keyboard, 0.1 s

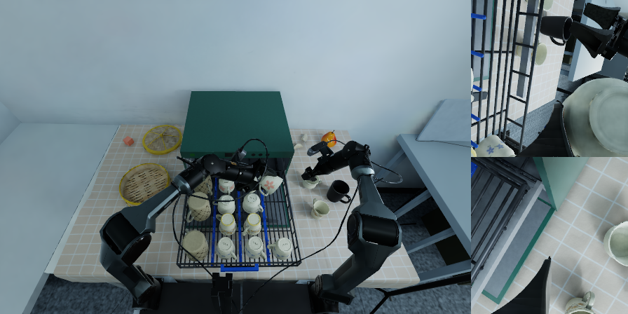R 323 708 490, -27 92 29, 84 8 54, 87. L 114 603 387, 85 51 12, 49 -85 17, 64. Camera 897, 1 78 62, 100 -2 0

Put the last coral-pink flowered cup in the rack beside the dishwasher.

R> d11 f13 w11 k1 q3 l2 L> d6 f9 w8 i7 e4 j4 x13
